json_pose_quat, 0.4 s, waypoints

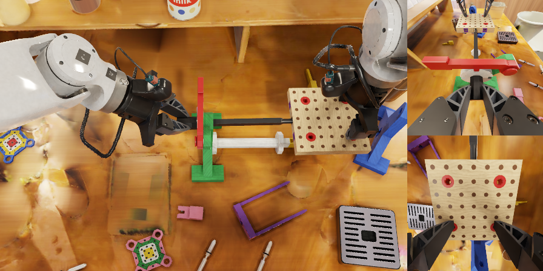R 418 -257 146, -1 -2 -100, 100 -2 -1, 72. L 422 63 129, -1 -70 -72, -100 1 0, 24. Camera 94 39 784, 42 -1 -91, -4 -100 0
{"right": {"position": [0.418, -0.257, 0.146], "rotation": [0.003, 0.713, 0.701, -0.008], "gripper": 0.072}, "left": {"position": [0.422, 0.063, 0.129], "rotation": [0.268, 0.651, -0.660, 0.263], "gripper": 0.024}}

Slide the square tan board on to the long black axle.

{"right": {"position": [0.417, -0.248, 0.144], "rotation": [-0.001, 0.719, 0.695, -0.005], "gripper": 0.032}, "left": {"rotation": [0.268, 0.651, -0.660, 0.264], "gripper": 0.000}}
